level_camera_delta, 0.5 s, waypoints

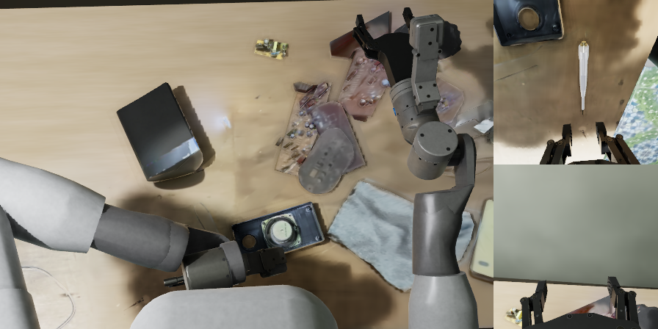R 225 922 472, -16 25 95, 99 1 16, 72. L -86 1079 53, -15 99 -3, 24 0 -97, 30. Camera 1172, 0 97 24, 100 0 0

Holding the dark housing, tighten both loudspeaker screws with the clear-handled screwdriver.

L501505499498504506499
